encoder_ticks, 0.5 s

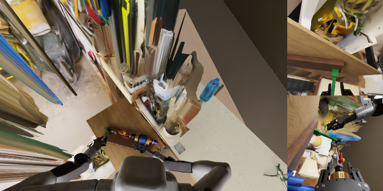R joints 32 42 -103 -96 -72 32 -38, 269 72 70, 42 89 15, -46 6 89, 45. L joints -67 99 125 -125 102 11 -15, 309 295 28, 72 -24 -65, 19 97 -16, 24. Camera 37 12 1202, 47 2 -88, 5 -100 1
2410,2530,876,955,1230,2411,1612,45,1280,3169,3474,622,3213,2171,1876,24

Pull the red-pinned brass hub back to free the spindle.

2400,2581,874,958,1249,2388,1536,62,1263,3178,3448,633,3139,2105,1919,24
